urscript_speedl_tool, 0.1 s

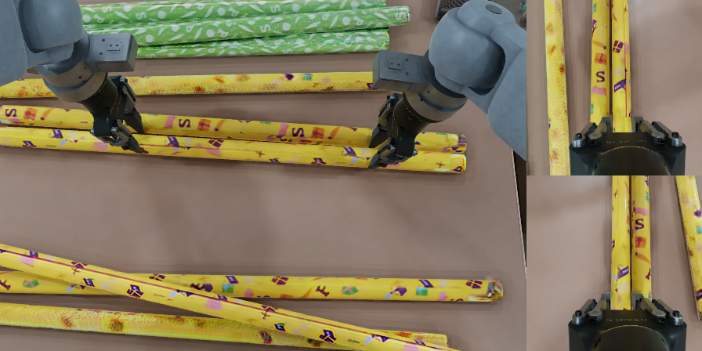R 162 955 454, -25 97 2, 6 0 100, 30. L -185 952 478, 25 97 -1, -6 0 -100, 30. Camera 979, 0 92 40, 100 0 0

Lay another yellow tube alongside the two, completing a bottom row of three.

speedl(in_tool([-0.004, 0.003, 0.000, 0.00, 0.00, 0.00]), a=5) # right
rq_move(182) # right
speedl(in_tool([-0.018, 0.009, 0.002, -0.01, -0.03, -0.01]), a=5) # left
rq_move(181) # left
